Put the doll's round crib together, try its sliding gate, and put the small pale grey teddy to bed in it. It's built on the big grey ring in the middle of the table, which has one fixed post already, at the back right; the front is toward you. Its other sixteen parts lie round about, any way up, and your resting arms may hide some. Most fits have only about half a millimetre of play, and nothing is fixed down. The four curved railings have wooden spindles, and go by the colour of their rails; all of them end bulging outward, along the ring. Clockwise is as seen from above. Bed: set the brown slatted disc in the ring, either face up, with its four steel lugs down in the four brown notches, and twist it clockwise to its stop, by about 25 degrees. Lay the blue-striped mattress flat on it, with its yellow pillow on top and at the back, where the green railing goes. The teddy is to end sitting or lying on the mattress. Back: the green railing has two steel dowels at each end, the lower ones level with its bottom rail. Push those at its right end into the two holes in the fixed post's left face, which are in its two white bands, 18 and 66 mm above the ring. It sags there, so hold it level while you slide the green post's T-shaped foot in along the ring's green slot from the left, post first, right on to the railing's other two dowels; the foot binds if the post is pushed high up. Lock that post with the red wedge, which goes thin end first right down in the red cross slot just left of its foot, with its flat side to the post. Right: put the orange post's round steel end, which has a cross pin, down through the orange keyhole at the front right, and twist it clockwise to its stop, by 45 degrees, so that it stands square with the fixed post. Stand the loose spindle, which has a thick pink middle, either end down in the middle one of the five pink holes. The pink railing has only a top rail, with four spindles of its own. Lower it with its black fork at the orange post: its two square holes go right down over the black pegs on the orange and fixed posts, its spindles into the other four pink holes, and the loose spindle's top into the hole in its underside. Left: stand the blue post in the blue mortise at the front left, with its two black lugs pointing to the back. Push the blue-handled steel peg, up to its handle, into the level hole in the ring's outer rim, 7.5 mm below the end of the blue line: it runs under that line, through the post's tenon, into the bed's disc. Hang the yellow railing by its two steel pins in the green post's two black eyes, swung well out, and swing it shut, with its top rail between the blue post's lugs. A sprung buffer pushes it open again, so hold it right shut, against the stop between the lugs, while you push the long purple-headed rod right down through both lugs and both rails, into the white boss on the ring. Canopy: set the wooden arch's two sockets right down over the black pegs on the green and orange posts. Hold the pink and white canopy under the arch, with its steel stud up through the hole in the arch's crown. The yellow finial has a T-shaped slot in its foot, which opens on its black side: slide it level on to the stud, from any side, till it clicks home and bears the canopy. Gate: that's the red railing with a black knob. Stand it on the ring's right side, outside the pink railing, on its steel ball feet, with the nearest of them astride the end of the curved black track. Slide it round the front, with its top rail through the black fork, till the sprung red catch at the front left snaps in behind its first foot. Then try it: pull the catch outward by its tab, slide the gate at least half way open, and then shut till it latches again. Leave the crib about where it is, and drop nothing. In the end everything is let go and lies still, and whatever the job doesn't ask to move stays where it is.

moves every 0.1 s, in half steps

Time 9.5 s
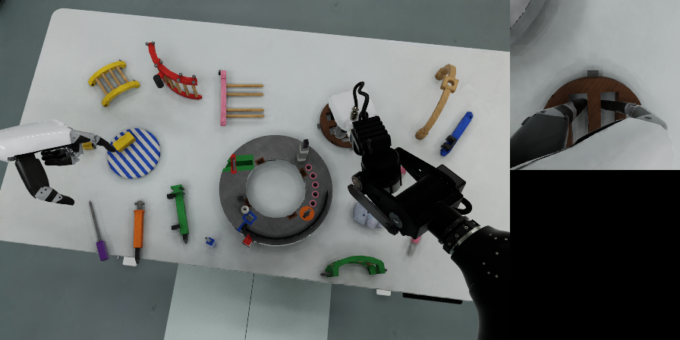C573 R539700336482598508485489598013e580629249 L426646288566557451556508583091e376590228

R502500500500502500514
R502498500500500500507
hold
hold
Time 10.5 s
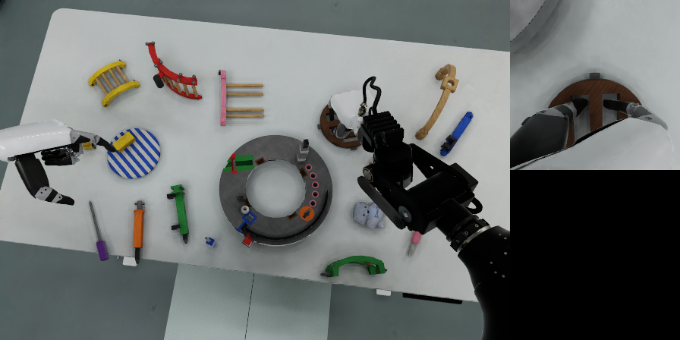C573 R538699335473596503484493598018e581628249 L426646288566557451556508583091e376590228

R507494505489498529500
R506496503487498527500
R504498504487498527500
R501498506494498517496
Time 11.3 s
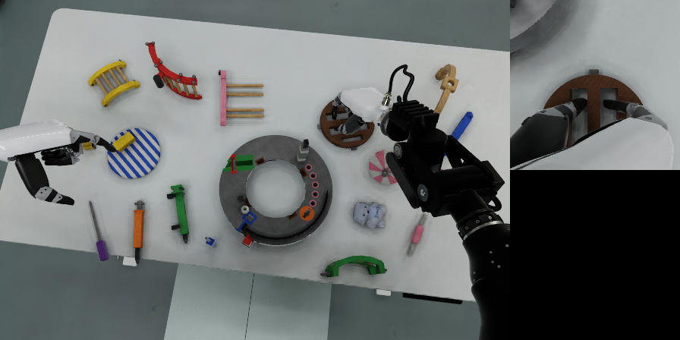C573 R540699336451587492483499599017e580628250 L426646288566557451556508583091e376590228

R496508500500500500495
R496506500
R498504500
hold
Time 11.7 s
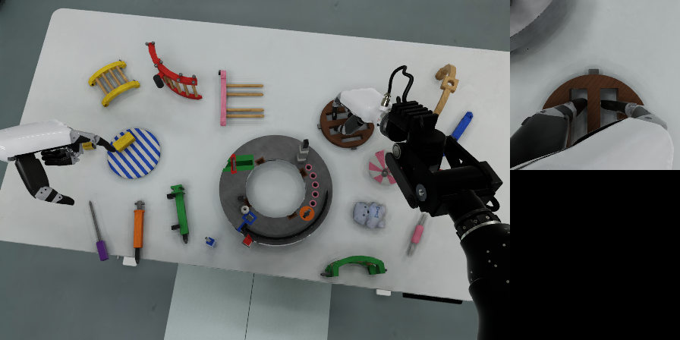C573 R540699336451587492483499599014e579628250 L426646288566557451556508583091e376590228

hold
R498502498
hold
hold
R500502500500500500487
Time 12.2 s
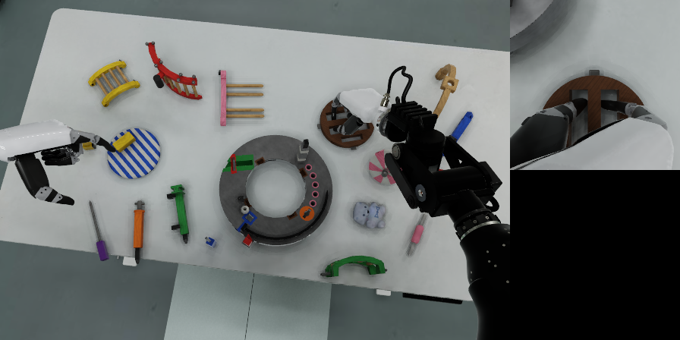C573 R539699336451587492483499598013e580628250 L426646288566557451556508583091e376590228

R500502500500500500487
R500502500500500500490
R500502500500500500490
R500500500500500500490
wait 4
R500472496
R497444492500496500490
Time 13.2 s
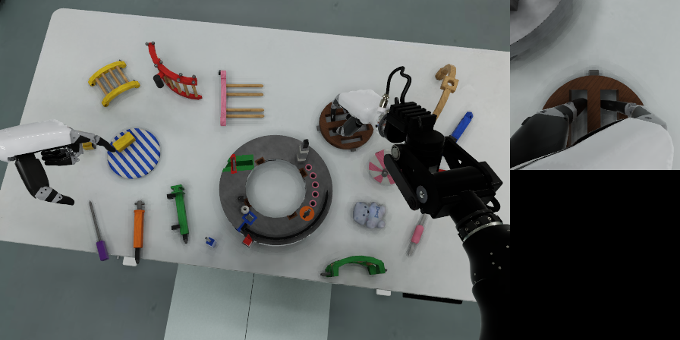C573 R539697334452587491482500598013e582627249 L426646288566557451556508583091e376590228

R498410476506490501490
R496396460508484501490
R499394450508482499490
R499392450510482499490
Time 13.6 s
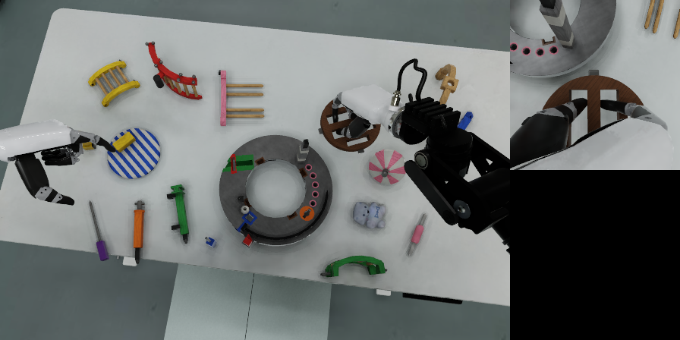C573 R537682326453587489472497596013e593620244 L426646288566557451556508583091e376590228

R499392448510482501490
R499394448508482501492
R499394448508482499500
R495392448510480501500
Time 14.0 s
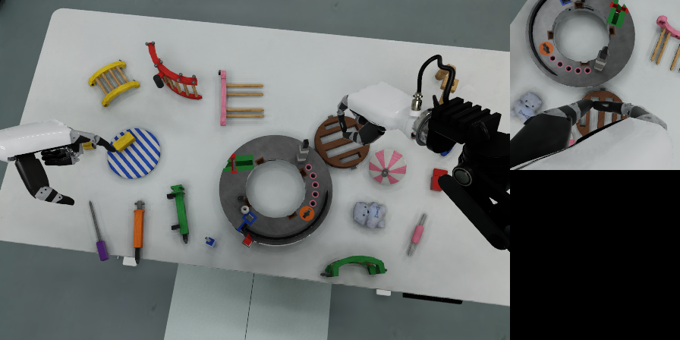C573 R535659313454588486457492590000e603610237 L426646288566557451556508583091e376590228

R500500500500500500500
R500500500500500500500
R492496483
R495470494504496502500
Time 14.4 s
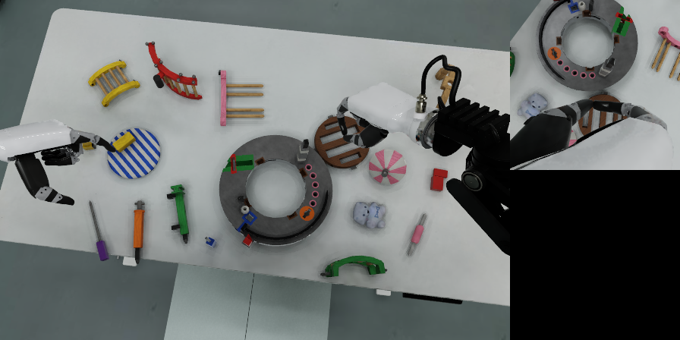C573 R535658311455588485456492589000e604608235 L426646288566557451556508583091e376590228

R502492502
R500494502
R500494502
R500494502502500500514
R500496502500500500513
R500496502500500502509
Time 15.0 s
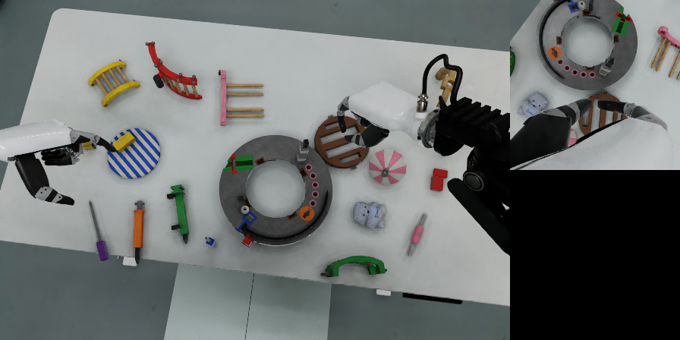C573 R535657311455588485456492589007e604608235 L426646288566557451556508583091e376590228

hold
hold
hold
R500500500500500500516
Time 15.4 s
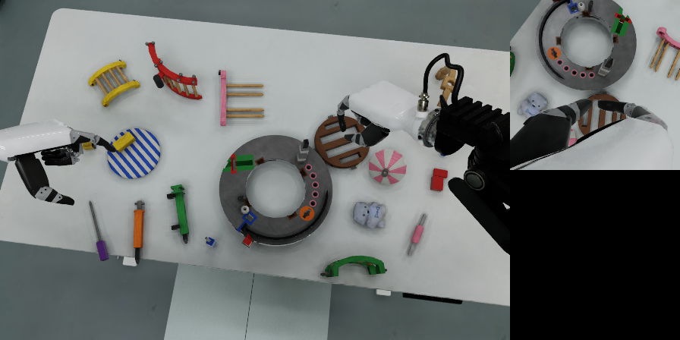C573 R535657311454588486456491589010e604608235 L426646288566557451556508583091e376590228

R500500500500500500516
R500500500500500500510
hold
hold
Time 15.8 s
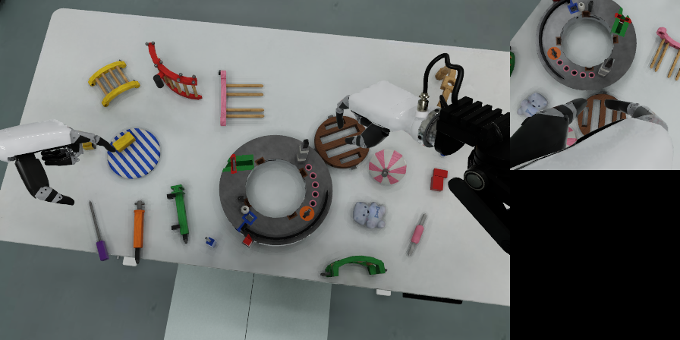C573 R535657311454588486456491589020e604608235 L426646288566557451556508583091e376590228

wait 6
R503508506e496504502
R504530524498504500500e489518513
R506560542496508502500e476536524
R504590546494508503500e465552532
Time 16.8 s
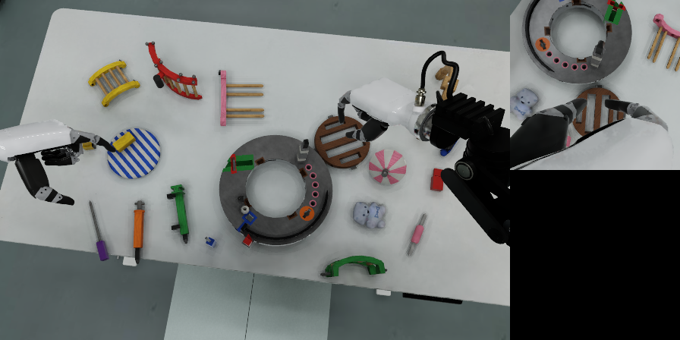C573 R537664318453588487459492591020e601613238 L426646288566557451556508583091e376590228

R508612541490508501500e457560530
R505624530488508501500e453564529
R502622516488506499500e454560523
R500606502490504497500e459550514
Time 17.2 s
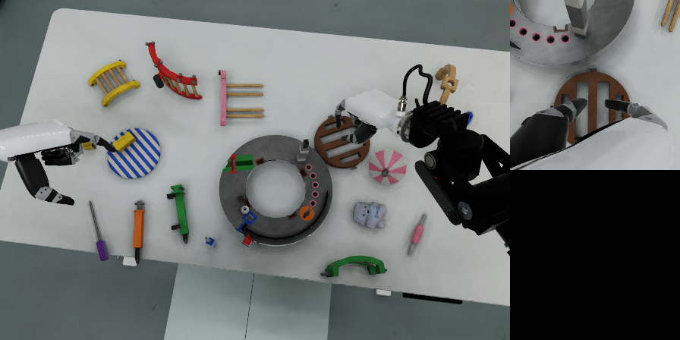C573 R540687324453587484464498593020e593624243 L426646288566557451556508583091e376590228

R496568496492502499500e473532509
R494530497e488514503
R496508498
hold
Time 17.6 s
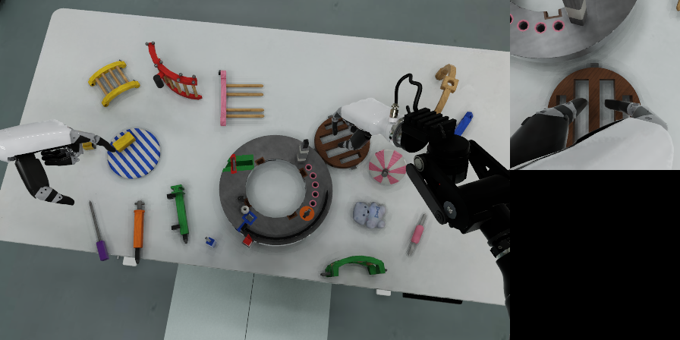C573 R540693324453587482465501594020e590627244 L426646288566557451556508583091e376590228

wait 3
R487508495
R479514492
R477516490
R485510493
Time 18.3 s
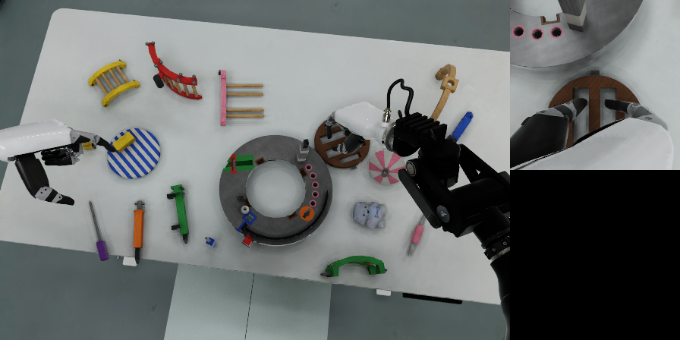C573 R536696322454587482465501594020e590629243 L426646288566557451556508583091e376590228

R494510497
R498514500
R500512500
R498510498500500500495
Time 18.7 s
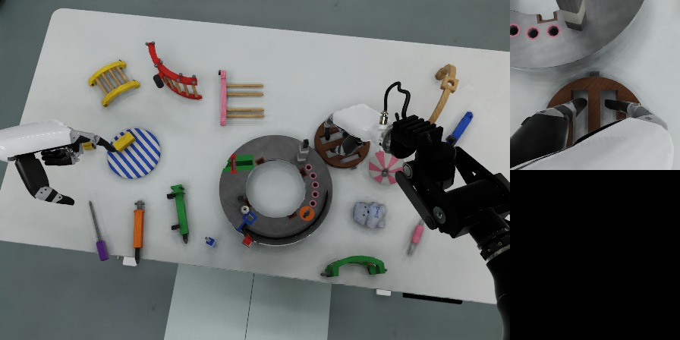C573 R536697322453587482465501594020e589630243 L426646288566557451556508583091e376590228

R498510498500500500495
R500512498500500500495
R500510498
R500508498
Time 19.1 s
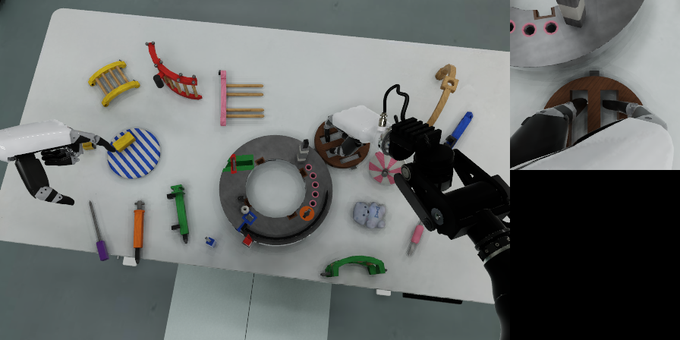C573 R536699322453587482465500594017e588630243 L426646288566557451556508583091e376590228

R500508498
R500508500
R500508498
R500508496498500498494
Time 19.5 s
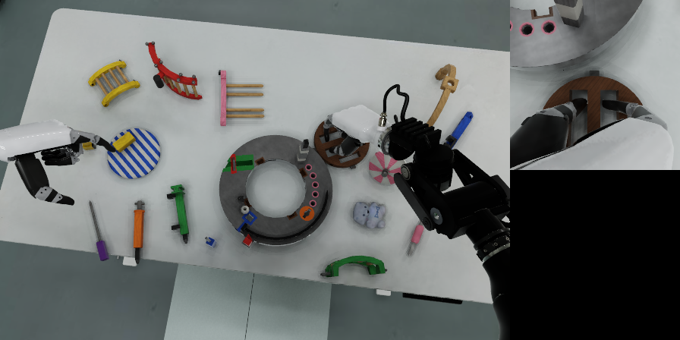C573 R536699323453586483465500594015e588631243 L426646288566557451556508583091e376590228

R502508496498500498494
R502506498
R502506498
R502504498
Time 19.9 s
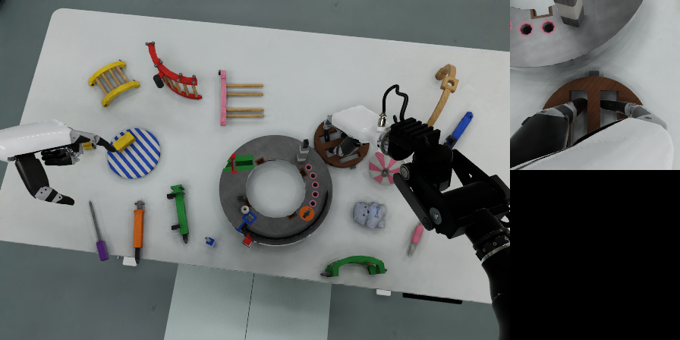C573 R536699323453586482465500594013e588631243 L426646288566557451556508583091e376590228

R502504496
R502504496500500498490
R502504496500500498490
R502506498498500498490
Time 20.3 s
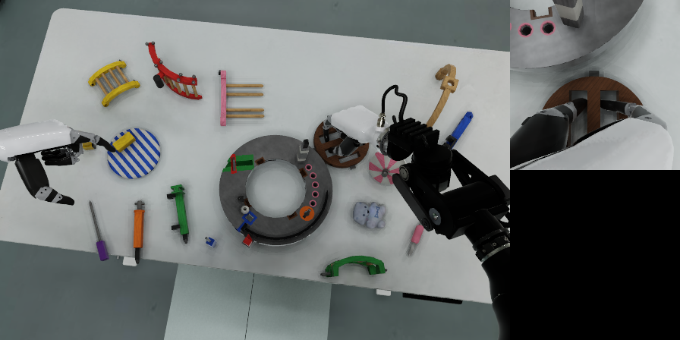C573 R535699322453587483465500594013e588631243 L426646288566557451556508583091e376590228

R502504498
R504504498
R504504498
R502504498
R502504498
R504504498
R504504498
R502504498
R502504498
R504504498
R506488499
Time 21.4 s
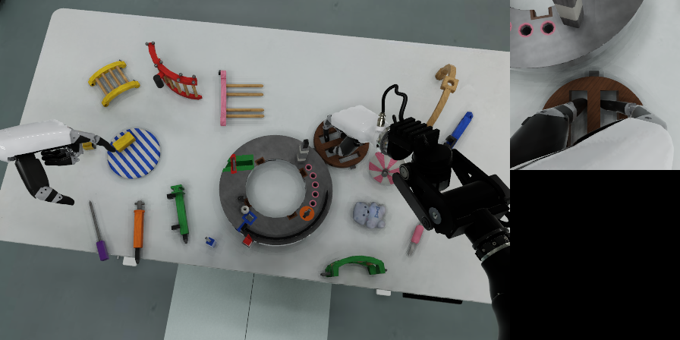C573 R535699322453586482465500594013e588630244 L426646288566557451556508583091e376590228

R510472501
R511458507
R512450515
R507464513
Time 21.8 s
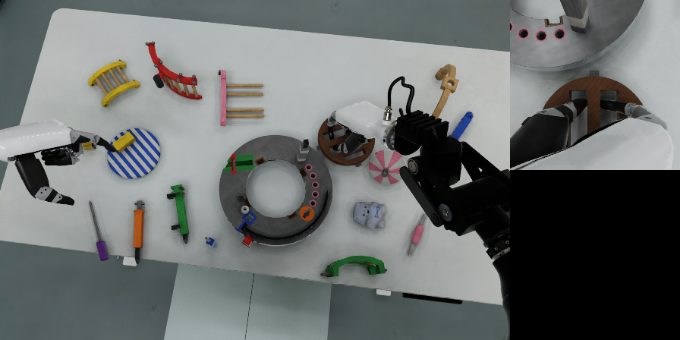C573 R537694322454587481464502593013e590628244 L426646288566557451556508583091e376590228

R503482510
R498492504
R498492504
R499492506
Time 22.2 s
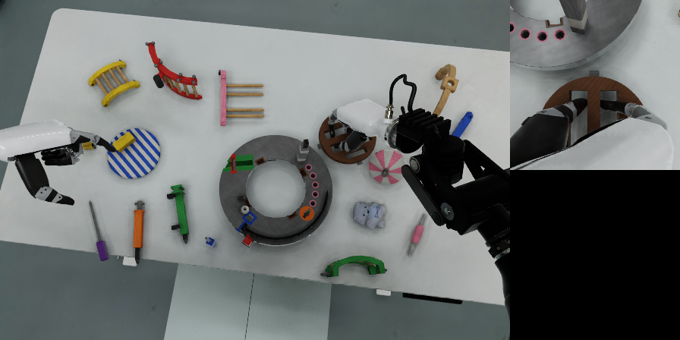C573 R537693323454587481464502593013e590627244 L426646288566557451556508583091e376590228

R501492506
R500494504
R500496502
hold
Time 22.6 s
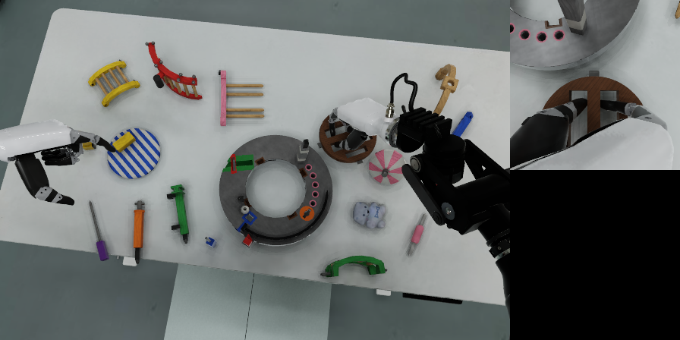C573 R537692323454587481465501594013e590627244 L426646288566557451556508583091e376590228

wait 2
R494482505502502502491e502494502
R479440514505502506491e507476505
R460384518505502508491e509452511
R443340512507498507491e512432515
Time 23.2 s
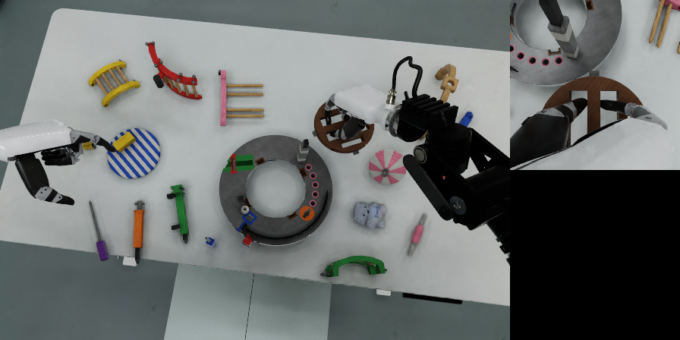C573 R532677325450585484467498594013e592620245 L426646288566557451556508583091e376590228

R433320489509494505491e513418511
R434324460506488501491e513414505
R441342435504484496491e512416499
R457372428505482489491e509424493
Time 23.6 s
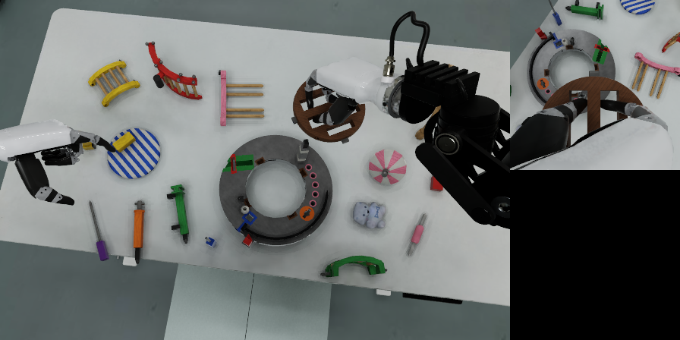C573 R519644315450585481459496591013e594605246 L426646288566557451556508583091e376590228

R471408432505484487491e507440491
R486446455503490492491e505464491
R496478482504496496491e504486496
R502498496
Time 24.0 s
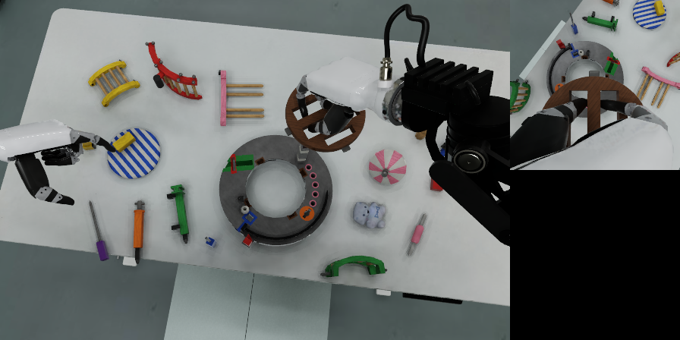C573 R516634307456588480453497588013e595598244 L426646288566557451556508583091e376590228

hold
hold
hold
R493524495500500498491e498512502
R474576476499498494491e495540509
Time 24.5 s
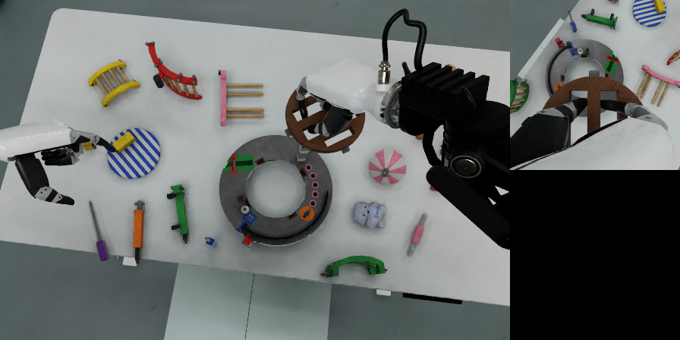C573 R515638307457588482454496589013e595600244 L426646288566557451556508583091e376590228

R444624443499494494491e491574511
R421638409498492500491e488594505
R419612395497492508491e490590499
R440568417497494508491e491564495
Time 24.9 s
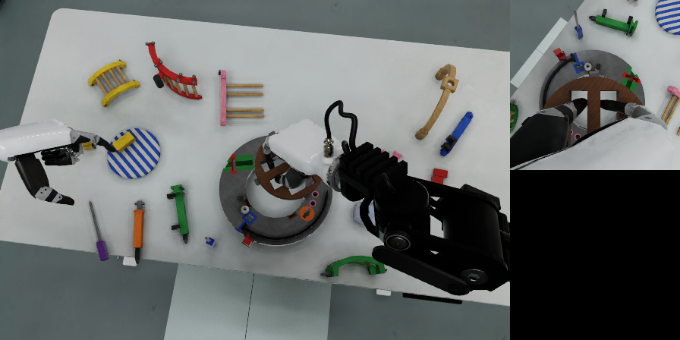C573 R502660292457588481451495587013e593615245 L426646288566557451556508583091e376590228

R472528459496496504491e494530499
R491508489
hold
hold
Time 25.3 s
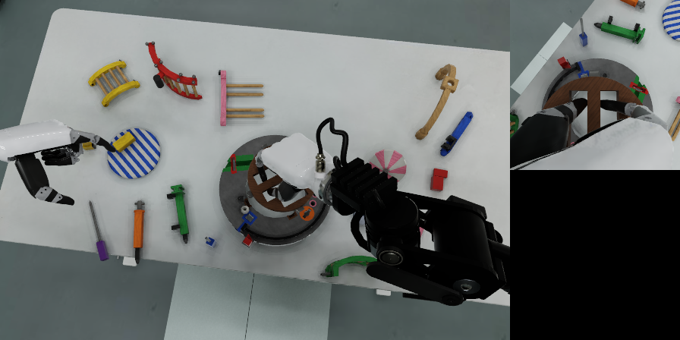C573 R500662289456587480451495587013e593618245 L426646288566557451556508583091e376590228

R498502496
R498502496
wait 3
R498510504e498508500
R497534512500500502491e496526496
R496566518e491546491
R497594512498500502491e488560485
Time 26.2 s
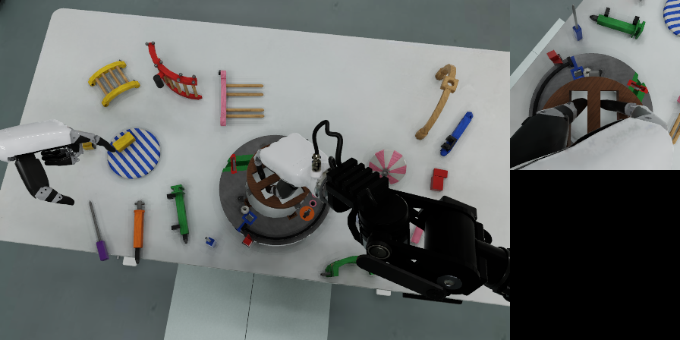C573 R500670292455587481450493586013e592624244 L426646288566557451556508583091e376590228

R496604502e488564479
R497596492498498500491e488556479
R497566490e492536485
R499530492e497516492
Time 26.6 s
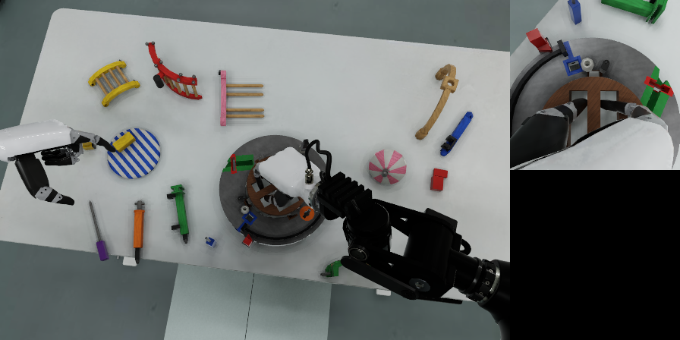C573 R499686292455587480449493586013e590633241 L426646288566557451556508583091e376590228

R500508498
hold
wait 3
R500506502498500500491
R498512502496502498491
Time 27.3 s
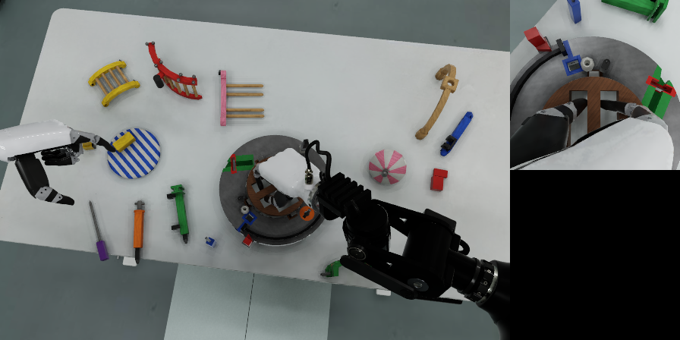C573 R499687292455587479449494586013e589634241 L426646288566557451556508583091e376590228

R498510502
R498510500
R502510500
R502512498
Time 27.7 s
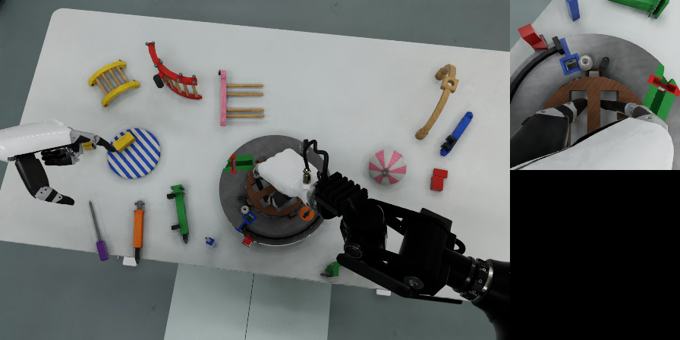C573 R499688292455587479450495586013e588634241 L426646288566557451556508583091e376590228

R502514498
R502516498
R502516498
R502514500
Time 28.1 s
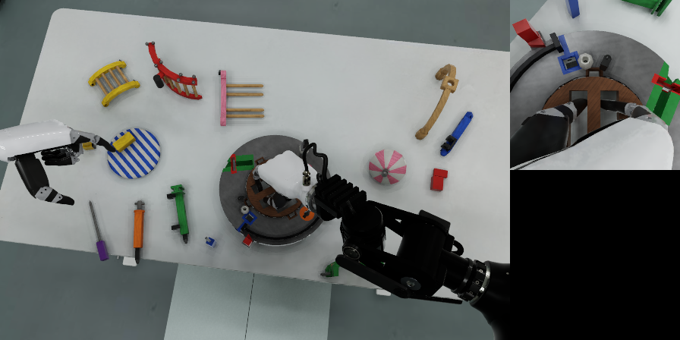C573 R499691292455587479450495586013e588635240 L426646288566557451556508583091e376590228

R502514500
R502514500
R502510500
R504506498
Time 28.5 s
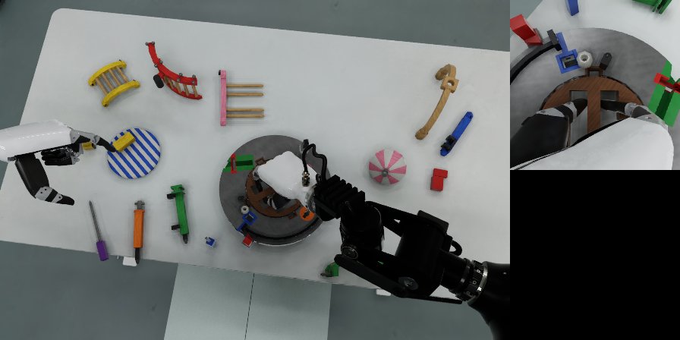C573 R499692292455587479450495586012e588636240 L426646288566557451556508583091e376590228

R504506498
R504506498
R504506498
R504506498
R504506498
R504506498
R502502500498514498491
R500500502498526498491
R499500506498530500491
R499500508500530500491
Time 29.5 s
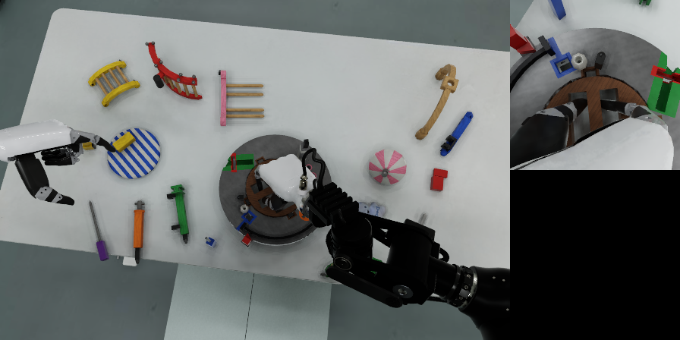C573 R498692293453587486464496593013e583642237 L426646288566557451556508583091e376590228

R499500508500532500491
R499500508500532500491
R500504504495542507490e340636361
R500512496491542509490e374570402
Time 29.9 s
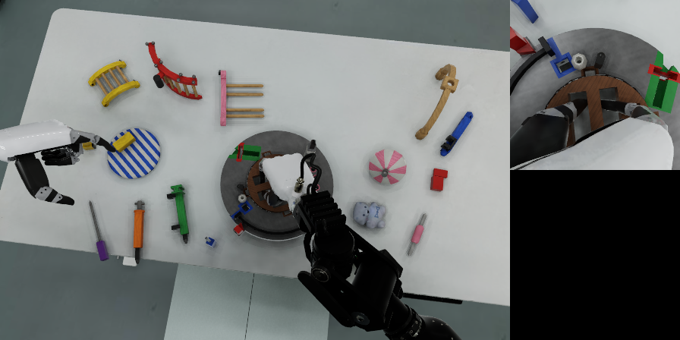C573 R499691297453588498481493598013e565662221 L426646288566557451556508583091e376590228

R491510491493522507490
R491508491494506503490
R493506493
R495504492
R495504492
R493504493
R493504493
R495504492
R495504490498490500490
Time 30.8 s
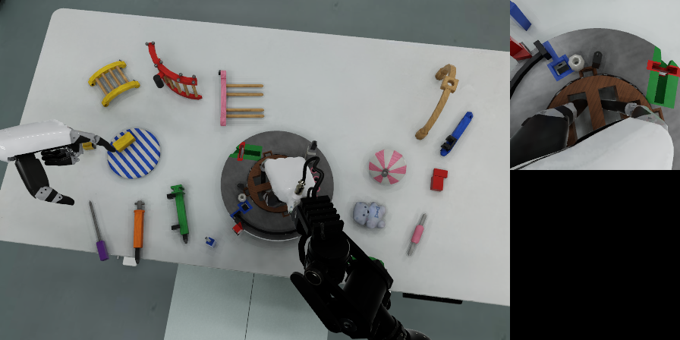C573 R498692297450586500490494599013e559665216 L426646288566557451556508583091e376590228

R495504488498482500490
R497504488498476500490
R499506490498476500490e555480529
R501506490498478498490e555476531
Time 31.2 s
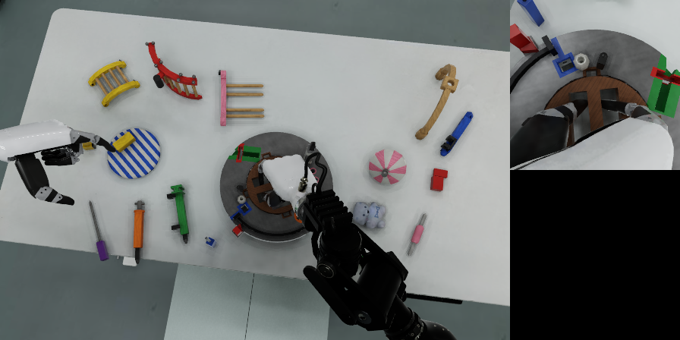C573 R498692296449586493477494597013e566662220 L426646288566557451556508583091e376590228

R503506490500476496490
R503504488500476498490
R503504490498478498490
R505506489498478498490
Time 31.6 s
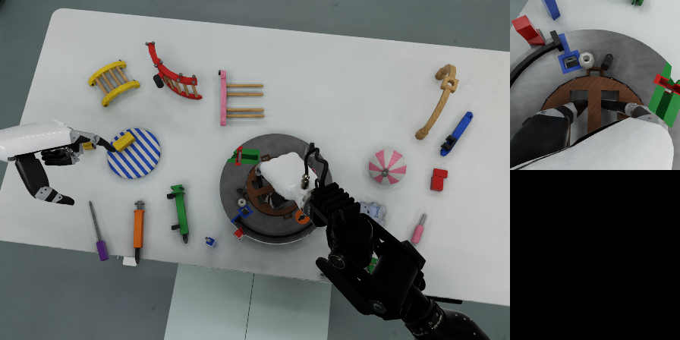C573 R498692294451586486462494592013e573658224 L426646288566557451556508583091e376590228

R505506489500478498490e543466530
R505506491500478498490e543462530
R507506491500478496490
R505504493498488498490
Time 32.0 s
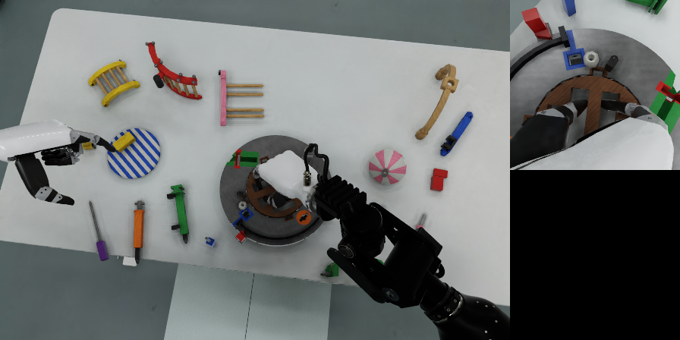C573 R499692293454586480450493586013e580653229 L426646288566557451556508583091e376590228

R504504496
R504504496
R504504496
R504504496
R504504496
R504504496
R504504496
R502502496500498498514
R500502496500498498514
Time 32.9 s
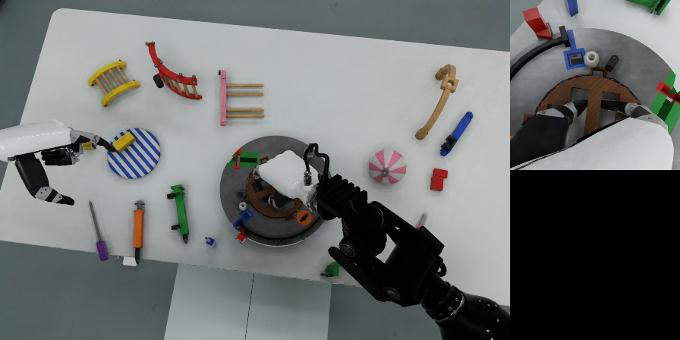C573 R499692292454586479449494586015e580652229 L426646288566557451556508583091e376590228

R498500496498500498511
R498496500
R498496502e505490510
R498496502e507490509
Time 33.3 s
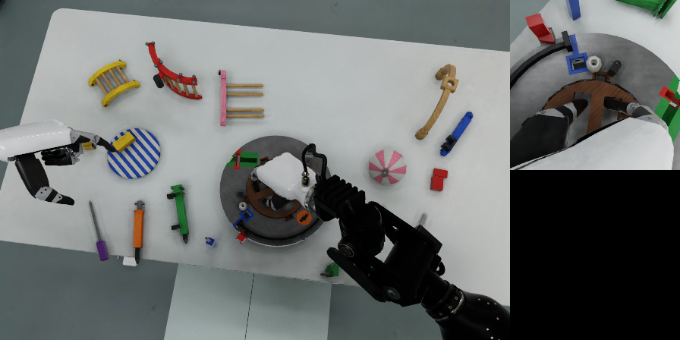C573 R498692292454586478449495586018e580652230 L426646288566557451556508583091e376590228

R505498506
R502500504
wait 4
R500500504500508500500
R499500506500516500500
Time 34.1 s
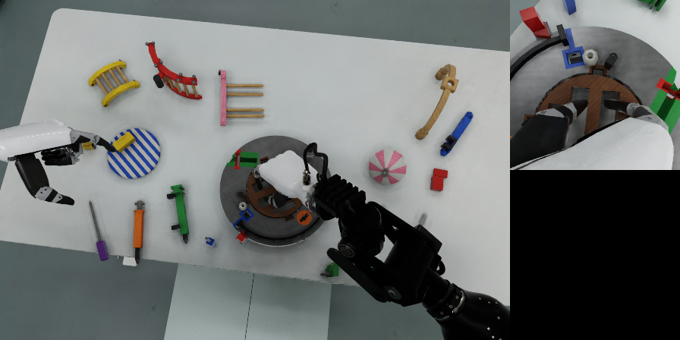C573 R499692293455587480451495587018e580652230 L426646288566557451556508583091e376590228

R492498503500518502500
R492498503500518502500
R500500500500500500500
R500500500500500500500
